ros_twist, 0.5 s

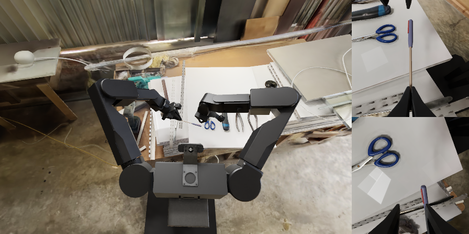R 354 -88 377, 0 2 -100, -88 48 1, 30. L 373 36 342, -22 -73 -64, -95 30 -1, 2. Camera -165 50 1281, 51 1 -86, 2 -100 0

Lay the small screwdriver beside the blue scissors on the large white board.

right_twist: {linear: {x: -0.013, y: 0.010, z: 0.009}, angular: {x: 0.01, y: 0.01, z: 0.13}}
right_gripper: {position: 0.031}
left_twist: {linear: {x: 0.008, y: -0.024, z: 0.001}, angular: {x: 0.00, y: 0.00, z: -0.12}}
left_gripper: {position: 0.000}
